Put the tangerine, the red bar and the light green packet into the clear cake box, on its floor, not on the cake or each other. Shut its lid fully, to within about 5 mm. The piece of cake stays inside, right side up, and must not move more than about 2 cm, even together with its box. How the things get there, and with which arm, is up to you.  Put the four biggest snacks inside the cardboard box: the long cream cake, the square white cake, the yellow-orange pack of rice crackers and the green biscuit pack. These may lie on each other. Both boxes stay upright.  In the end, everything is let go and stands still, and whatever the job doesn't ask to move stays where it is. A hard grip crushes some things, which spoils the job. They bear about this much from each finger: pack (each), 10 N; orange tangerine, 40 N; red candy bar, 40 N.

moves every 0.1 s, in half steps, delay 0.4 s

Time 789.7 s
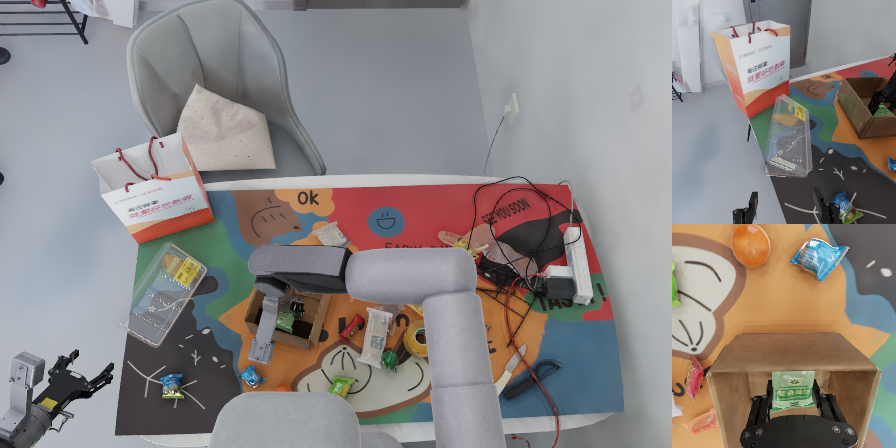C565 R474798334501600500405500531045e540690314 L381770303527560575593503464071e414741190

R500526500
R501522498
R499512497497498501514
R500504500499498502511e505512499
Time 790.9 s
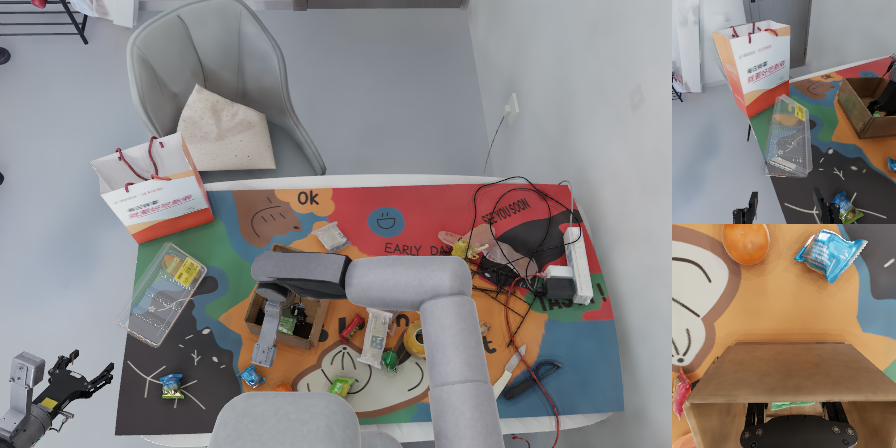C565 R474805333500600500405500530056e540697314 L381770303527560575593503464071e414741190

R505398519502500501512
R512404530502500501512
R525422552502500501508
R533436566e514448492
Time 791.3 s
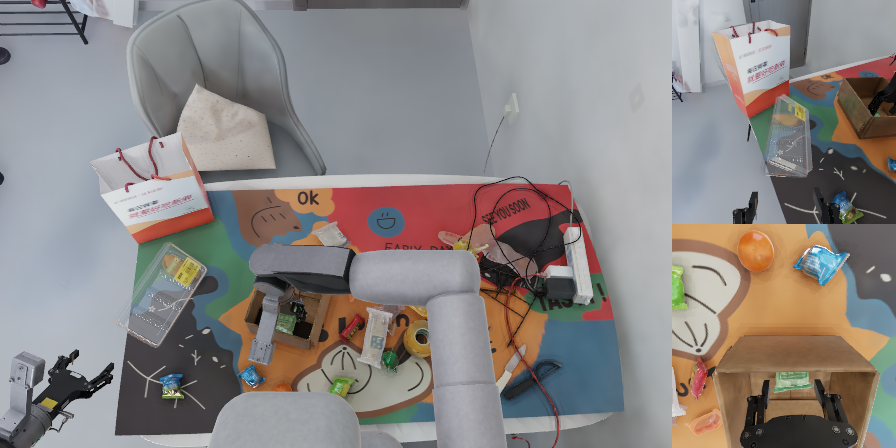C565 R474794332501600499405501530056e543691314 L381770303527560575593503464071e414741190

R533454562e505452491
R530462555
R514480527
R507492511
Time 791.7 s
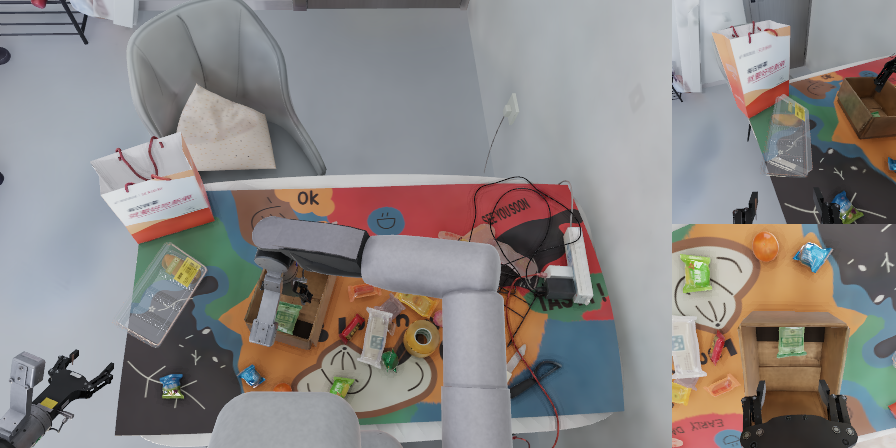C565 R477777339500600498404501529067e547682314 L381770303527560575593503464071e414741190

hold
hold
R501502505502498501500e502500501
R501506522508496502500e502504501
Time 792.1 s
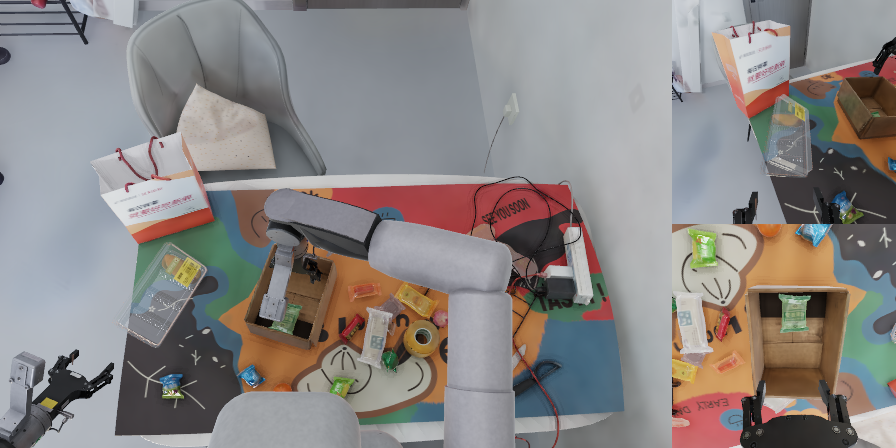C565 R481771347500600499405500530067e548676313 L381770303527560575593503464071e414741190

R501514545514492504500e506510501
R503520562519488507500e508516502
R505526575523484509500e511520504
R508528581525480508500e512522503
R512530582526476506500e514526504
